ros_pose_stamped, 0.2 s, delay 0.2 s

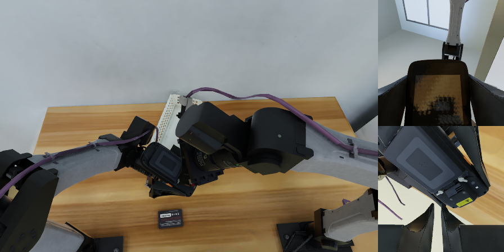R 120 51 250, 25 49 -83, 32 -86 -40, 9. L 132 41 196, -49 -86 -12, 87 -50 -3, 75. Camera -47 72 742, 52 -7 -85, -8 -100 4
right_pose: {position: {x: 0.1197, y: 0.0511, z: 0.2503}, orientation: {x: -0.949, y: -0.130, z: -0.165, w: 0.236}}
right_gripper: {position: 0.0086}
left_pose: {position: {x: 0.1325, y: 0.0414, z: 0.1961}, orientation: {x: 0.643, y: 0.383, z: -0.578, w: 0.325}}
left_gripper: {position: 0.0749}

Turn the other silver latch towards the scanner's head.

right_pose: {position: {x: 0.1137, y: 0.0533, z: 0.2389}, orientation: {x: -0.939, y: 0.209, z: -0.067, w: 0.265}}
right_gripper: {position: 0.0081}
left_pose: {position: {x: 0.1325, y: 0.0415, z: 0.1962}, orientation: {x: 0.642, y: 0.382, z: -0.579, w: 0.325}}
left_gripper: {position: 0.0338}
